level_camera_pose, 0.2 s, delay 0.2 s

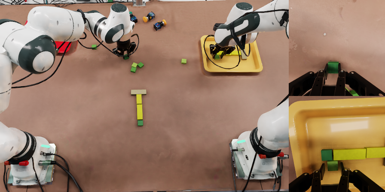R 419 992 700, -1 100 -4, 100 0 -3, 44. L -122 1000 712, 0 100 0, 92 0 39, 27. Camera 1016, -1 91 41, 100 1 0
R605748425499600496600500497044 L469750428500600500592500539027

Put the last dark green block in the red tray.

R597739422500600494600499497044 L467744427499600498592502539000
